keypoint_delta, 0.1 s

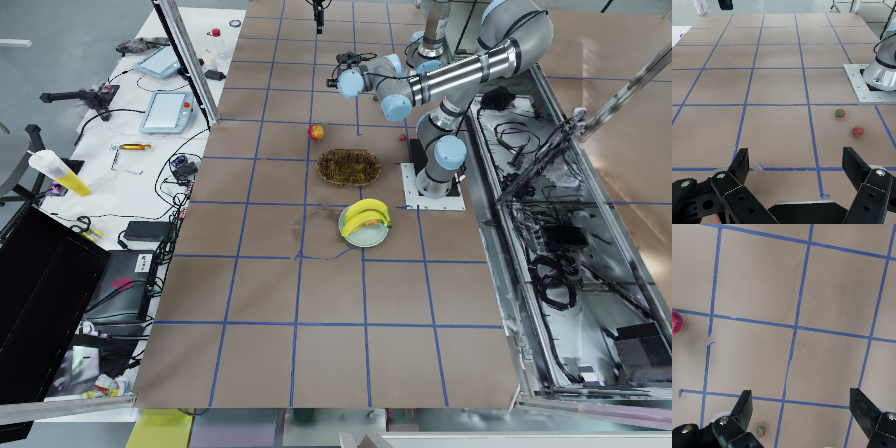R -51 687 1343, -1 100 6, -17 -7 98, 88. L 66 729 1030, 0 57 82, 100 0 0, 87. Camera 1030, 3 88 48, 100 -4 0

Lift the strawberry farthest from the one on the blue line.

R559570486519497500483502491 L500500500504500500495500500
